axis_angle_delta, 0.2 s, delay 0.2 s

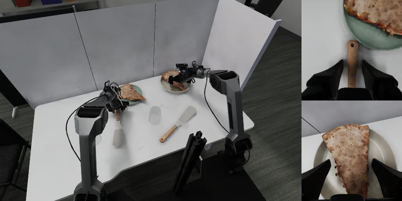R 563 -296 43, 62 5 -78, -9 -99 -14, 99. L 462 132 21, 24 -5 -97, -19 -98 1, 42. Camera -201 155 822, 63 -22 -75, -33 -94 0

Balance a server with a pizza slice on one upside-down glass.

right position: -0.3 0.2 -1.5; rotation: -0.07 0.73 0.68 0.6; gripper: 10.0
left position: -0.1 0.2 -0.2; rotation: 0.92 -0.14 0.36 0.7; gripper: 4.2
